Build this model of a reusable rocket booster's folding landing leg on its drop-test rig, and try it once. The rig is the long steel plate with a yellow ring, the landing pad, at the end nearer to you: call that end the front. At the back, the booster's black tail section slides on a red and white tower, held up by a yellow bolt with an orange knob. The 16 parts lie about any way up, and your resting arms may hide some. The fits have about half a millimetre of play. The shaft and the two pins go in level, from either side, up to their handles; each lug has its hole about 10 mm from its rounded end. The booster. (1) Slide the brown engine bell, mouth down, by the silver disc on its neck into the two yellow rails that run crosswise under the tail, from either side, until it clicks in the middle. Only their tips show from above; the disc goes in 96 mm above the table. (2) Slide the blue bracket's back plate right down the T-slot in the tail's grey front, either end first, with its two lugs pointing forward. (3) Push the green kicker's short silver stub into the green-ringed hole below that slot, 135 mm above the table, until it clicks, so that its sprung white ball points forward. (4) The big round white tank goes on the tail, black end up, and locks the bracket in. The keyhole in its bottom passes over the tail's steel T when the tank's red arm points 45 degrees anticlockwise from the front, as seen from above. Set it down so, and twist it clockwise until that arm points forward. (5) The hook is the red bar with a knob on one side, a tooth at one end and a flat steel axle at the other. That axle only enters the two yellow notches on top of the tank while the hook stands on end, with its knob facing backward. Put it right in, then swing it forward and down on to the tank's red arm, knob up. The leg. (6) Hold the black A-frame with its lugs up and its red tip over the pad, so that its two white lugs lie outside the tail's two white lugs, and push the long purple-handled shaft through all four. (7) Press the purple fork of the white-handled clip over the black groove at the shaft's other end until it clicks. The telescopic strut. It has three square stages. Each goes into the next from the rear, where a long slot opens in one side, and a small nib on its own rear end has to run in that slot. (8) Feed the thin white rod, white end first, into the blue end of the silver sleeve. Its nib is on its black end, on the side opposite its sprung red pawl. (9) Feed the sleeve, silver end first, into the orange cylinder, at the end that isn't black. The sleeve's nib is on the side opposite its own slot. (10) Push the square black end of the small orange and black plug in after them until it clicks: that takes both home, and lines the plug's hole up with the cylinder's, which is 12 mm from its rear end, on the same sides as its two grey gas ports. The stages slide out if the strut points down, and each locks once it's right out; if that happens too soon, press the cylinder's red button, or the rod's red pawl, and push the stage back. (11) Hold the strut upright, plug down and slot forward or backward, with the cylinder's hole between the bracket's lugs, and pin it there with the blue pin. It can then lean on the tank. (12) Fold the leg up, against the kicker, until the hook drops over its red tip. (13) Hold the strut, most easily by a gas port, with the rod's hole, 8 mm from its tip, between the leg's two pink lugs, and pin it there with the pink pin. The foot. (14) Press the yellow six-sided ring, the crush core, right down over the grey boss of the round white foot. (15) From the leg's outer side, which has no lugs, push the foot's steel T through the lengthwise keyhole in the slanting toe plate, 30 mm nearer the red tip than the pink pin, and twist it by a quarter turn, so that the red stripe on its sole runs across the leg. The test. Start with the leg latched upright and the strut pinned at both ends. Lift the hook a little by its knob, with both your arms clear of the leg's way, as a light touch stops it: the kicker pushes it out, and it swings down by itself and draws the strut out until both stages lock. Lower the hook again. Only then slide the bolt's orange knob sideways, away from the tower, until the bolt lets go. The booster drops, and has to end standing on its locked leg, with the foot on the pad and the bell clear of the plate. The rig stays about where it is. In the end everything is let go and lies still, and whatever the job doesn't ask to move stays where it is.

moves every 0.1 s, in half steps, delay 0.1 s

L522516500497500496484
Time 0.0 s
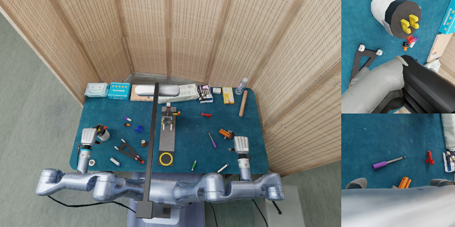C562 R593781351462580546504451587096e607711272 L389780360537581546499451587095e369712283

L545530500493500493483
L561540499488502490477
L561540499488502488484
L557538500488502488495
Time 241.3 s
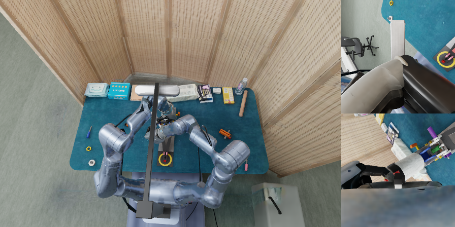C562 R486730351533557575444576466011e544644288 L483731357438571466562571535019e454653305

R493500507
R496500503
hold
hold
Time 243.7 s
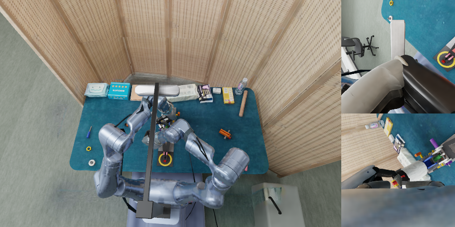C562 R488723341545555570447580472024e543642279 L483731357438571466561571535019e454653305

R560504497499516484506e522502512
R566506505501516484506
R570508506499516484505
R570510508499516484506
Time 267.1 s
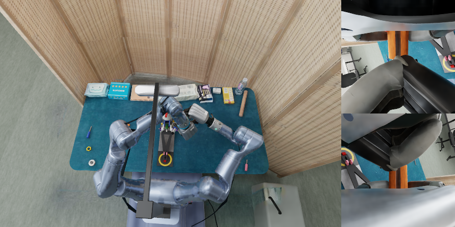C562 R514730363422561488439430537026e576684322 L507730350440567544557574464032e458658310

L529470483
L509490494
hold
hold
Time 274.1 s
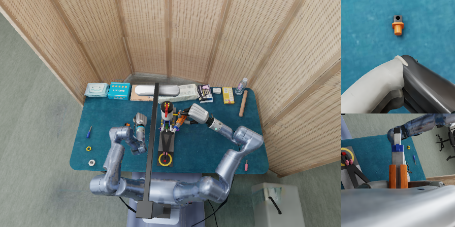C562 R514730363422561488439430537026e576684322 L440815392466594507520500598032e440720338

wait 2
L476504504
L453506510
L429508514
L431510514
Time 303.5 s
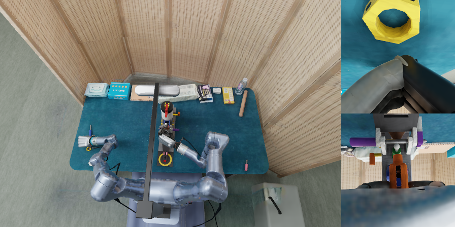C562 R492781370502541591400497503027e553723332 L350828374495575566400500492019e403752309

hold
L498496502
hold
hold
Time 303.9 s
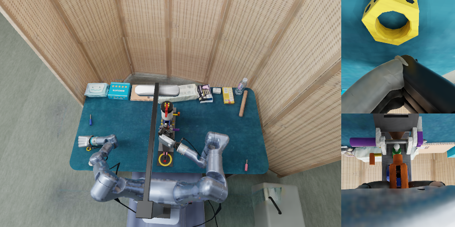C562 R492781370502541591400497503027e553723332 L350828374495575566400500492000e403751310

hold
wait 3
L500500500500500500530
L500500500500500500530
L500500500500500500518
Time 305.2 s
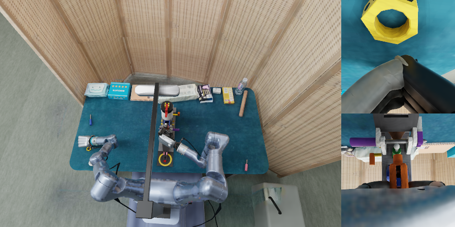C562 R492781370502541591400497503027e553723332 L350828373495575565400500492024e402751309

L499470470500504500500
L503470473
L503482485
L503494495
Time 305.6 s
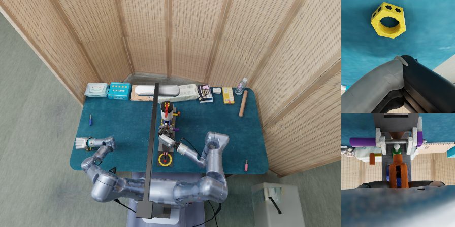C562 R492781370502541591400497503027e553723332 L350821368495575565400499494024e394749302

hold
hold
hold
L498478502498510498500
L499456508495520497500
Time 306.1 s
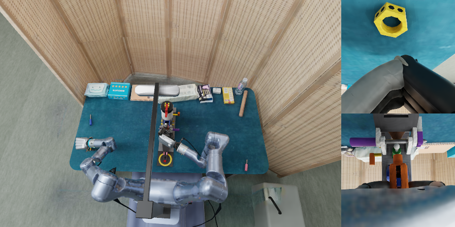C562 R492781370502541591400497503027e553723332 L350821368497576565400500495024e392748301

L506456532495528495500
L517470552493536493500
L520482568493536495540
L516492570495534495540
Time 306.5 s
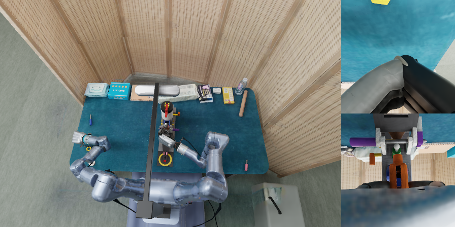C562 R492781370502541591400497503027e553723332 L351813375512579560401503516034e384742299

L514498556497524496524
L508504556498522498534
L511514563494528499530
L506508560496526499514
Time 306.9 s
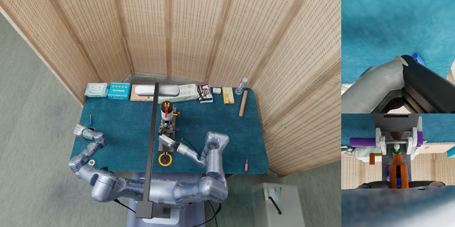C562 R492781370502541591400497503027e553723332 L353814387525581553407506535083e384738302

L502512546498522500505
L499518539498520500500
L502520532498520500500
L503516526498516500500
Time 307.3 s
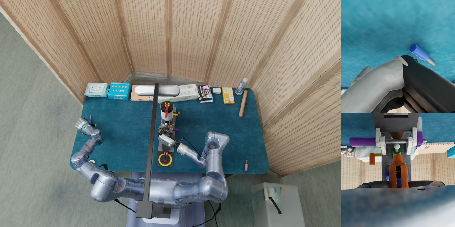C562 R492781370502541591400497503027e553723332 L354817396533582546414507550089e386737307

L500510514498508500500
L502510512500504500500
L502514510500504498500
L502514510
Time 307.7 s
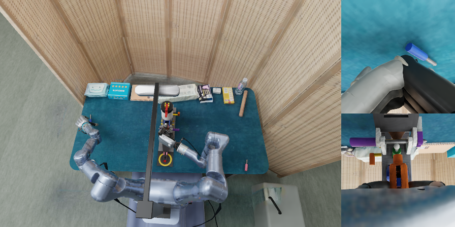C562 R492781370502541591400497503027e553723332 L354819399536583544417507555089e388738310

L500512510
L502512510500502500500
L502512510
L499510508500502500500
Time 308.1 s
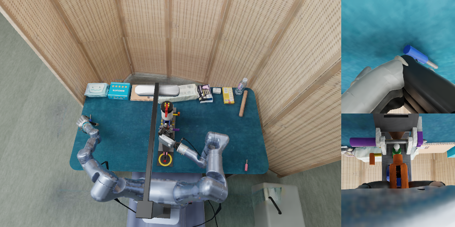C562 R492781370502541591400497503027e553723332 L353822401536583543417507556089e391739312

L501504504
hold
hold
hold
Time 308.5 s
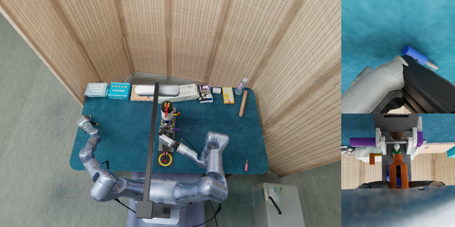C562 R492781370502541591400497503027e553723332 L354822402537583543418507557089e393740313

hold
L500506500
L500512500
L502514502
L505512503
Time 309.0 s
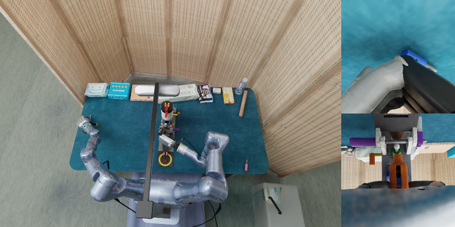C562 R492781370502541591400497503027e553723332 L353824401537583543418507556089e394741313

L504508497
L507502493
L506500487
L505500483
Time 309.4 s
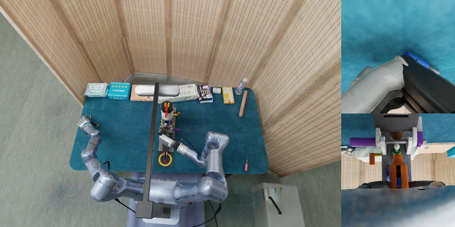C562 R492781370502541591400497503027e553723332 L354825400537583543418507557089e394742313

L508502478
L512502474
L511502468
L510502466
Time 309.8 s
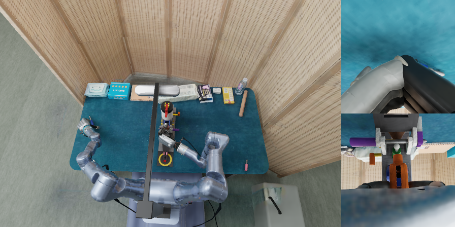C562 R492781370502541591400497503027e553723332 L355825395537583543418507557089e389741306

L508500462
L507500460
L505500459
L505500460
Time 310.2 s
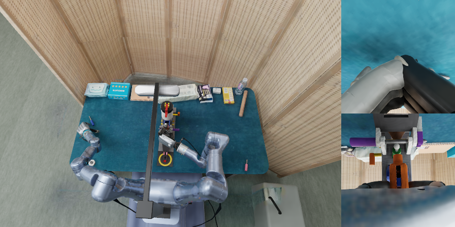C562 R492781370502541591400497503027e553723332 L356825386537583543418507557089e384741299

L503500461
L501500461
L500500464
L500500467
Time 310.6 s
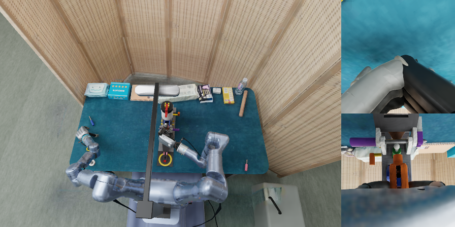C562 R492781370502541591400497503027e553723332 L355825380537583543418507557089e381740292

L501500473
L500500476
L499500482
L500500488
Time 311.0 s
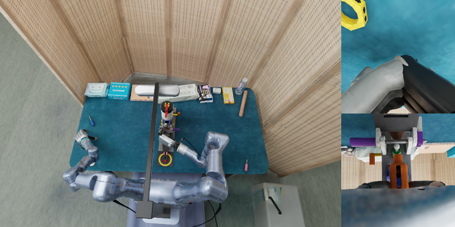C562 R492781370502541591400497503027e553723332 L355825374537583542418508557089e379739287

L500492498
L500484502
L500468502500500500496
L502456500
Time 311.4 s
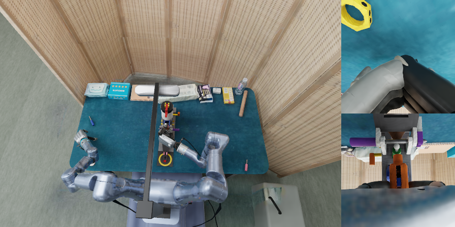C562 R492781370502541591400497503027e553723332 L355823373537583542418508557089e378738286

L500468502
L503488504
hold
hold
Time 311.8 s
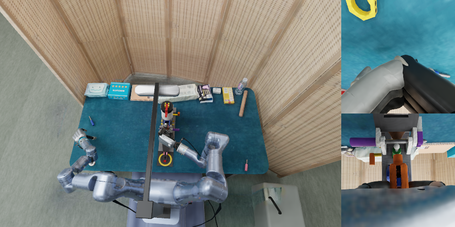C562 R492781370502541591400497503027e553723332 L355818373537583542418507557089e376735286

hold
L504496522506494491500
L506492544511486480500
L509486553514482475505
L509482551514482475505
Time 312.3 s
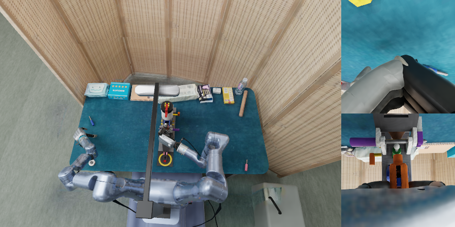C562 R492781370502541591400497503027e553723332 L356817378541577549415513551089e377735288

L508484545514482473500
L508482545516482475500
L505484542516482475500
L507488539514482473500
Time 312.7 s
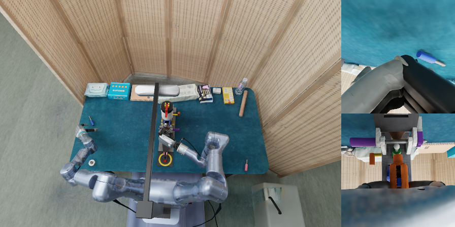C562 R492781370502541591400497503027e553723332 L357814386547563562412525541089e378735293

L505488540514482475500
L507488539514482475500
L506492535514480473500
L504492536514480473500
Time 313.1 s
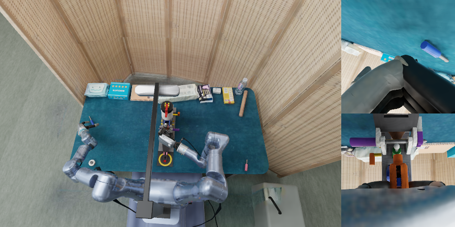C562 R492781370502541591400497503027e553723332 L358812394548545576414540531089e380736297

L504498536514482475500
L502500536516482475500
L498510533516480473500
L493518532514480473500
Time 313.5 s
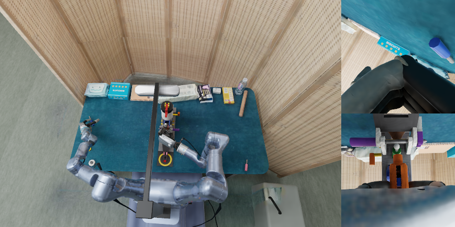C562 R492781370502541591400497503027e553723332 L359813400545530585418552525089e383738301

L488528526507488484500
L485532521
L488522510
L492514503
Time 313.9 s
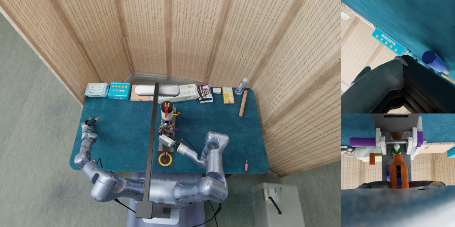C562 R492781370502541591400497503027e553723332 L357818405541521589422559522089e389741308

L498510502
L504510501
L506506497
L509504492
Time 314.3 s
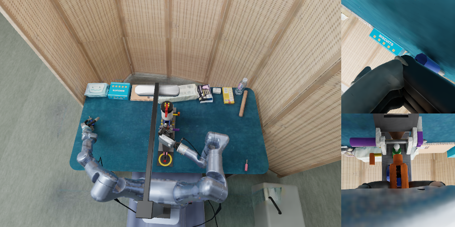C562 R492781370502541591400497503027e553723332 L357819405540521589422559522089e391741309

L510504488
L510504486
L511504482500504500500
L512504478500506500500
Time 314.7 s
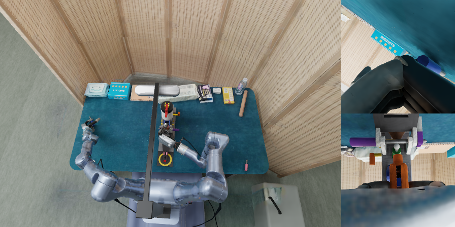C562 R492781370502541591400497503027e553723332 L359819403542521588422558523089e388742305

L514504473498508500500
L517504471498510498500
L518504466498512500500
L520506464500512500500
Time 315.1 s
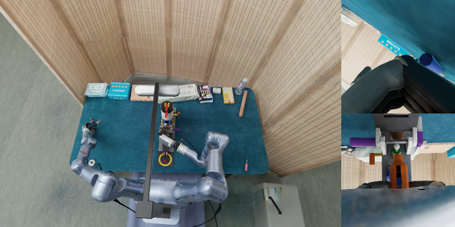C562 R492781370502541591400497503027e553723332 L361819398548521585424558528089e385742298

L522506462500512498500
L522506462498514498500
L522506462498510500500
L522508464498506500500
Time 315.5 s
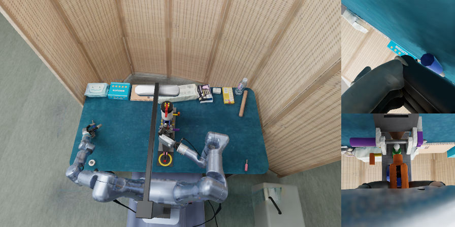C562 R492781370502541591400497503027e553723332 L364819392554521582426558534090e381741291

L521506470
L519506472
L516508475
L513508480
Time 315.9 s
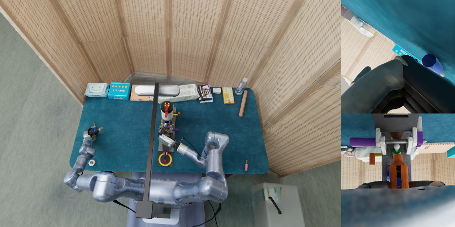C562 R492781370502541591400497503027e553723332 L368819386556521580427558536090e381743285

L509508484
L508508486
L503502491
L499498496
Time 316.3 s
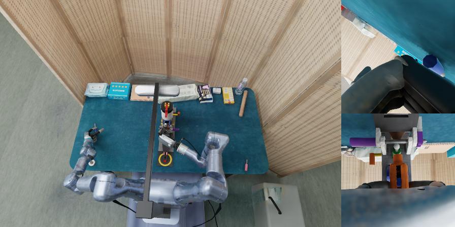C562 R492781370502541591400497503027e553723332 L369819384556520581427559535090e381743282

L496490501
L497482507
L499488506
L505498503
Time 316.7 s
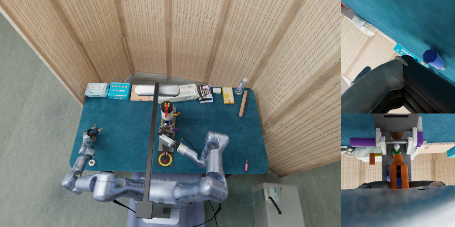C562 R492781370502541591400497503027e553723332 L368817385555521581427559534090e380741282

L504502501
L504502501e495492505
L504502501
L506502501
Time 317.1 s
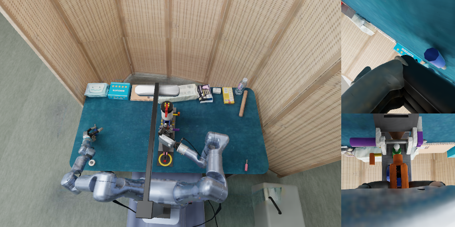C562 R492781370502541591400497503027e553723332 L368816385555521581427559534090e379741282

hold
hold
hold
hold
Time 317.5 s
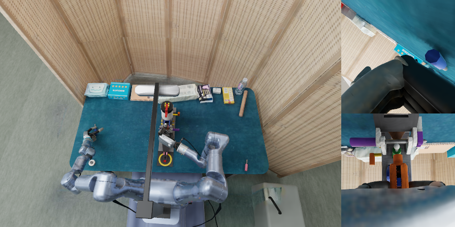C562 R492781370502541591400497503027e553723332 L369817385555521581427559535090e379740283

hold
hold
L491506508494502513500
L484512513490502526500
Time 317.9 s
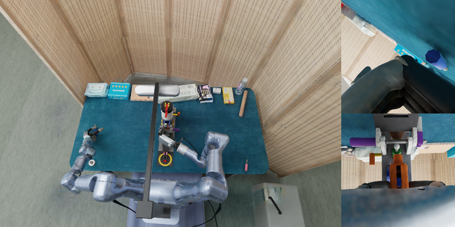C562 R492781370502541591400497503027e553723332 L368817385555525580425556534090e380741284

L484512515489502530500
L486512513487500531500
L486512513487500531500
L490514512489500528500
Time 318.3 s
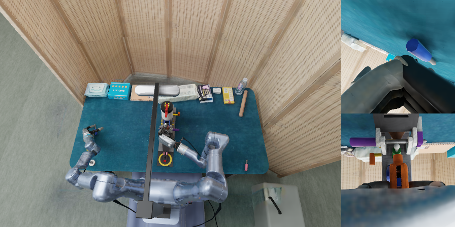C562 R492781370502541591400497503027e553723332 L365819388550542576415542532090e382743289

L493524505490500522500
L496532501493500516500
L497526496495498507500
L497520494
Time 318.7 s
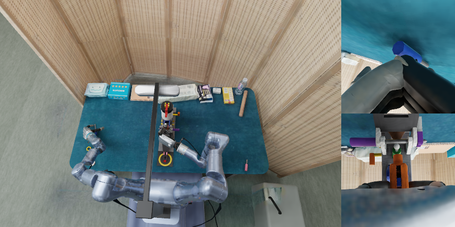C562 R492781370502541591400497503027e553723332 L364823390543553573410531531090e386746295

L502510500
L509506505
L512502508
L511502506
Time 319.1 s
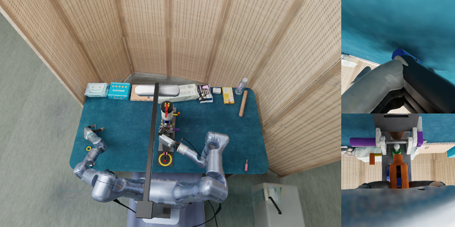C562 R492781370502541591400497503027e553723332 L365825390543553573410531530090e388747296

L513502504
L515502503
L517502503
L517502503
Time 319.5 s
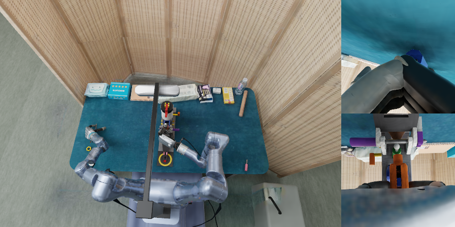C562 R492781370502541591400497503027e553723332 L367825391542554573410531530090e389747297

L514502502
L514502502
L510502500
L508502499
